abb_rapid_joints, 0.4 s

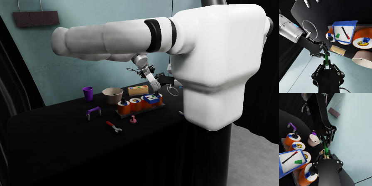R joints 46 55 -95 -108 14 -3 -42, 450 -62 167, 83 56 -5, 44 -59 68, 16. L joints -90 39 109 -116 52 5 -31, 438 -34 198, 54 -59 -59, 31 80 -52, 15. Camera -438 532 525, 80 -46 -39, -50 -87 -1
T_ROB_R: MoveAbsJ [46.1,55.4,-95.3,-107.6,14.1,-3.1,-42.2], vmax, fine, tool0;
T_ROB_R: g_MoveTo 16.0;
T_ROB_L: MoveAbsJ [-90.4,39.2,108.7,-116.1,51.6,5.4,-31.3], vmax, fine, tool0;
T_ROB_L: g_MoveTo 14.6;

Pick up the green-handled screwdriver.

T_ROB_R: MoveAbsJ [46.1,55.4,-95.3,-107.5,14.1,-3.1,-42.2], vmax, fine, tool0;
T_ROB_R: g_MoveTo 30.9;
T_ROB_L: MoveAbsJ [-90.4,39.2,108.7,-116.3,51.6,5.4,-31.3], vmax, fine, tool0;
T_ROB_L: g_MoveTo 0.0;
